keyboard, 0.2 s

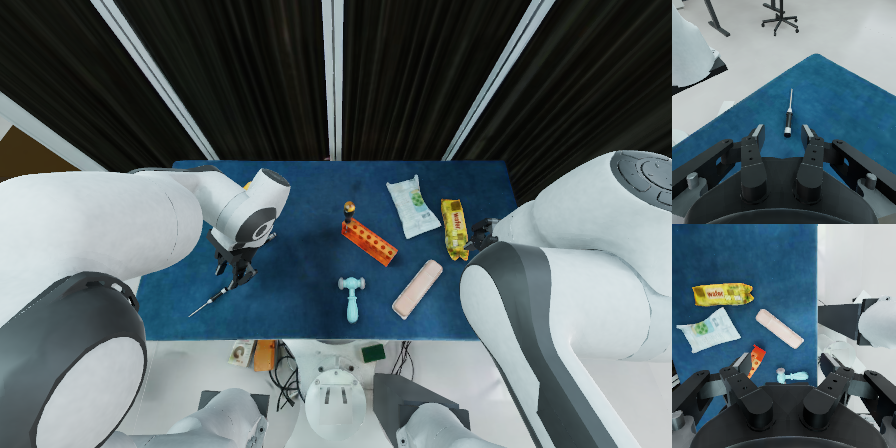R 259 515 125, 0 100 1, -8 1 -100, 85. L -292 741 163, -50 70 -51, -72 0 70, 46. Camera 829, 0 92 40, 100 0 0

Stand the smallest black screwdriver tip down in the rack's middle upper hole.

L> a6 f9 s2 e2 x1
